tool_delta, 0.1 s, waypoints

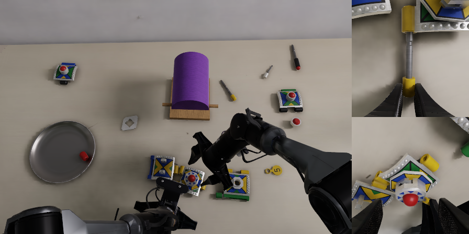R 44 795 207, -45 87 -22, 46 2 -89, 61. L -44 855 112, 4 97 25, 95 4 -32, 12. Camera 872, -2 90 43, 100 3 0

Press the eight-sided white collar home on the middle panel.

R500501520499498501501 L501499499501499500488
